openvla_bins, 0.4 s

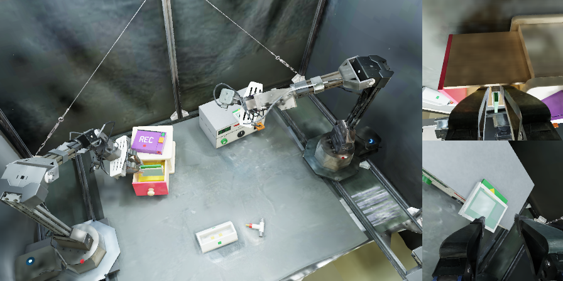R 132 -119 1205, -9 -3 100, 26 -97 0, 37. L -243 98 1158, 50 50 71, -5 -80 60, 10. Camera 1075, 0 -61 -80

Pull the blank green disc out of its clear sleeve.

133 144 126 163 110 89 154 127 128 128 128 128 127 0
